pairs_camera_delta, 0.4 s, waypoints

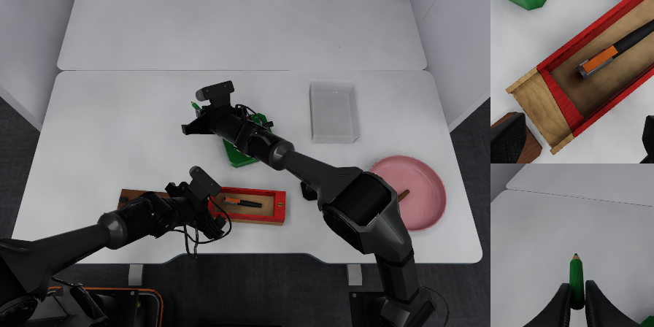R -108 -128 849, -55 -36 76, 83 -33 44, 11. L -88 106 803, 31 8 95, 72 63 -29, 86. Camera 876, 0 -41 -91

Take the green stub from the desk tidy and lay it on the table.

R: position x=-77 y=+68 z=+62 rotation rx=+15.7 ry=-5.3 rz=-24.5 grip=-7 | L: position x=+0 y=+0 z=+0 grip=+1
